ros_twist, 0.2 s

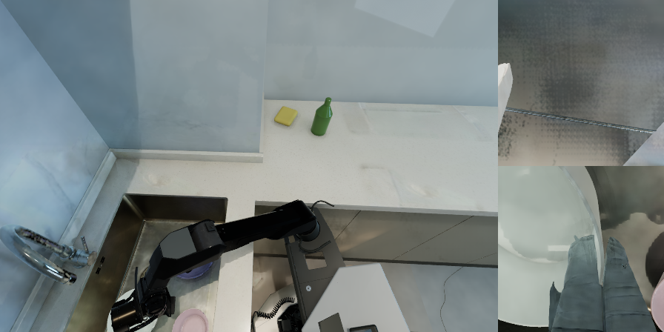R 476 -163 84, 28 0 -96, -96 2 -28, 4. L 145 330 346, 94 0 -35, -1 -100 -3, 101. Camera 192 -59 964, -8 -59 -80, -99 13 0

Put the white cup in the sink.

right_twist: {linear: {x: 0.002, y: 0.007, z: -0.050}, angular: {x: -0.01, y: 0.01, z: 0.03}}
right_gripper: {position: 0.000}
left_twist: {linear: {x: 0.000, y: 0.000, z: 0.000}, angular: {x: 0.00, y: 0.00, z: 0.00}}
left_gripper: {position: 0.101}
